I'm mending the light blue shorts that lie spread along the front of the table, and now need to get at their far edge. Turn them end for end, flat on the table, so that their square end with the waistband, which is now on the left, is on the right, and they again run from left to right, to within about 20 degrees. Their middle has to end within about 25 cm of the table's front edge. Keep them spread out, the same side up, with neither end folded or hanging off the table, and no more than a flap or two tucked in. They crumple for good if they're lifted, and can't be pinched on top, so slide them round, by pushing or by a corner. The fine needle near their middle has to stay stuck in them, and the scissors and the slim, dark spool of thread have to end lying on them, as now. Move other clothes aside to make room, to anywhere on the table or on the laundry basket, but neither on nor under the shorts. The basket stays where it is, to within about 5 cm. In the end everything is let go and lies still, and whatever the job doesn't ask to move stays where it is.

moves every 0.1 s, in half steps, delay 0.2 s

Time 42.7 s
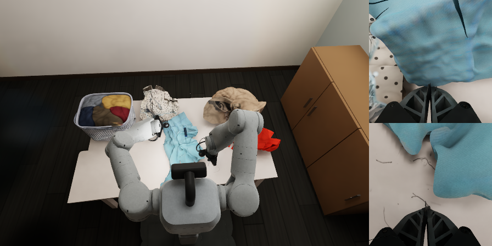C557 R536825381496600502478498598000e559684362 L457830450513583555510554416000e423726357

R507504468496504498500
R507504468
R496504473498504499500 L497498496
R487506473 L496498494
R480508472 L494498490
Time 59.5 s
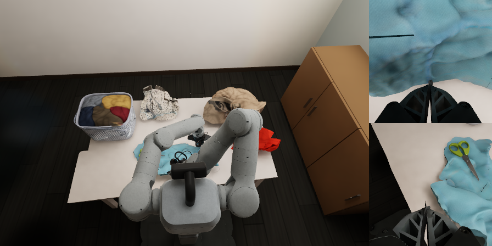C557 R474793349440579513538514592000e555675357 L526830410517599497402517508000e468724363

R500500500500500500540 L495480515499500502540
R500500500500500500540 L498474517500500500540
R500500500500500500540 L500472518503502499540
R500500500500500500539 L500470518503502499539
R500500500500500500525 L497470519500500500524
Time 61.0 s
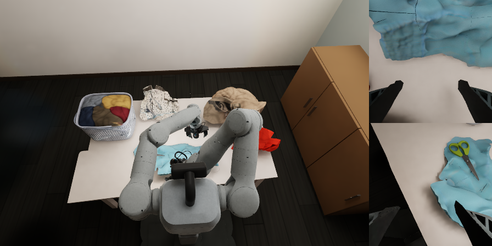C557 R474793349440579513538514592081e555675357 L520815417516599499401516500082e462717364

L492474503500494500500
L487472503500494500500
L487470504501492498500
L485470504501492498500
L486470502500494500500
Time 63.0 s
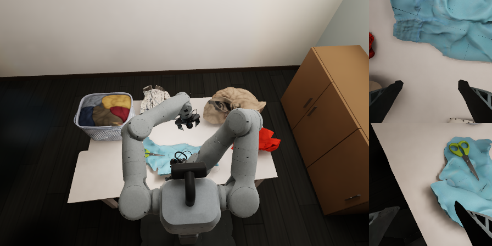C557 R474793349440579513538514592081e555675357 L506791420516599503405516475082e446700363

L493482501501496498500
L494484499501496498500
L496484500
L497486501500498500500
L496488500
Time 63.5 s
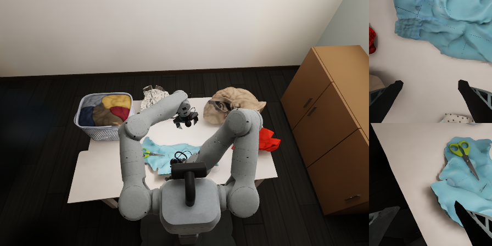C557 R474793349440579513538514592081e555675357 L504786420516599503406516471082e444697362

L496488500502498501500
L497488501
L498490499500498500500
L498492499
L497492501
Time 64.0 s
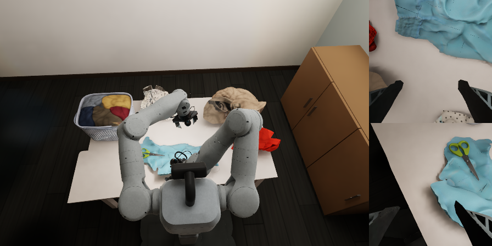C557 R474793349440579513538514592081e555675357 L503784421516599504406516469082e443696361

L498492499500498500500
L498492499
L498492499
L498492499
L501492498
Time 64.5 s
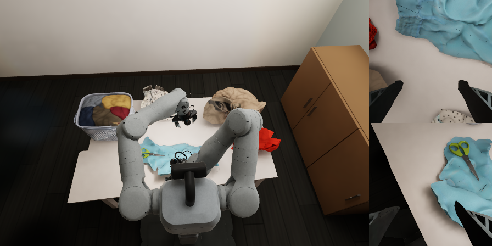C557 R474793349440579513538514592081e555675357 L502783421516599504407516467082e442695361

L501492498500498500500
L499492497
L498492499
L498492499
L500494500
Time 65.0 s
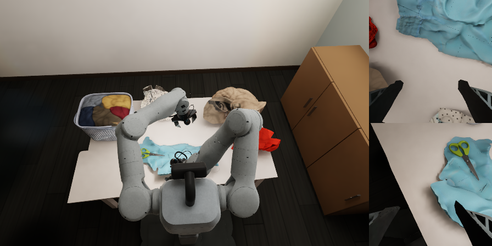C557 R474793349440579513538514592081e555675357 L501782421515599504407516466082e442695361

L501494498
L501496498
hold
hold
hold
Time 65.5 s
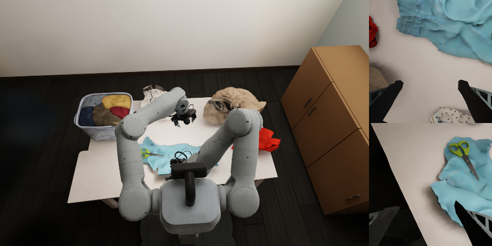C557 R474793349440579513538514592081e555675357 L501781421515599505407516466082e441694361

hold
hold
hold
hold
hold
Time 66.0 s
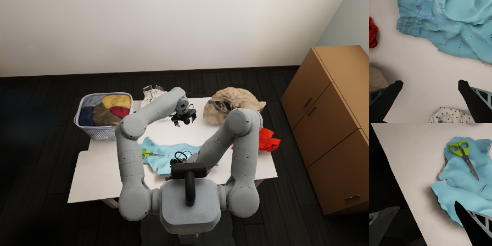C557 R474793349440579513538514592081e555675357 L501781421515599505407516466082e441694360

hold
hold
hold
hold
hold
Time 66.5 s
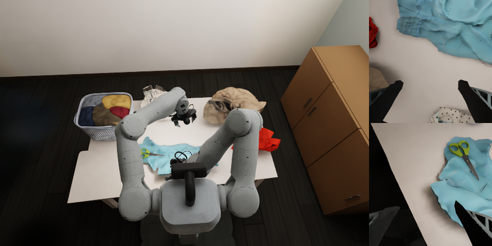C557 R474793349440579513538514592081e555675357 L501781421515599505407516466082e441694360

done
